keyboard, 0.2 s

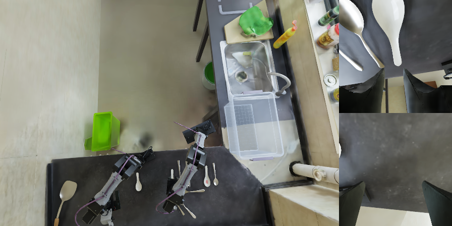R -357 1219 -310, 8 97 -24, -97 2 -24, 86. L 24 1270 -214, -6 99 9, -99 -7 10, 27. Camera 1348, 0 99 17, 100 0 0

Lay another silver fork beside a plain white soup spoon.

R> a13 w1 e2 L> d5 r1 s12 k1 e7 l1 x1
